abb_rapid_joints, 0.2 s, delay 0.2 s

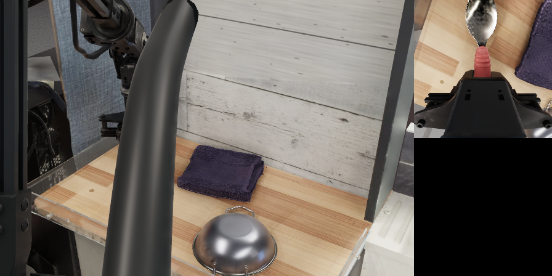R joints 26 22 13 -1 53 -5, 315 149 48, 0 -1 -100, 51 -86 1, 22. Camera -137 -254 409, 73 48 -49, 55 -84 0
MoveAbsJ [26.0,22.0,12.6,-0.6,53.0,-4.9], vmax, fine, tool0;
g_MoveTo 21.9;

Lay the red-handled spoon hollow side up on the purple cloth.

MoveAbsJ [15.8,23.2,8.8,0.3,54.4,-45.2], vmax, fine, tool0;
g_MoveTo 0.0;
